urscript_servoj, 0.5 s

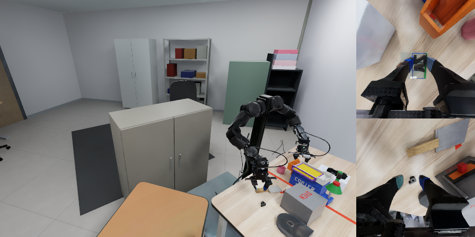R joints 29 64 -63 78 -64 35 36, 235 -279 66, 9 13 -99, 65 74 16, 35. L joints -28 -56 68 73 -40 -26 19, 259 206 37, 24 -35 -90, -82 -57 0, 29. Camera 590 -1112 843, -76 52 -39, 56 83 0
servoj([0.4998, 1.1191, -1.0912, 1.3592, -1.1200, 0.6132, 0.6325]) # right
rq_move(159) # right
servoj([-0.4939, -0.9692, 1.1821, 1.2759, -0.6896, -0.4511, 0.3347]) # left
rq_move(176) # left

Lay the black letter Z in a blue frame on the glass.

servoj([0.6220, 1.0451, -1.2557, 1.2933, -1.4573, 0.4817, 0.7272]) # right
rq_move(156) # right
rq_move(193) # left
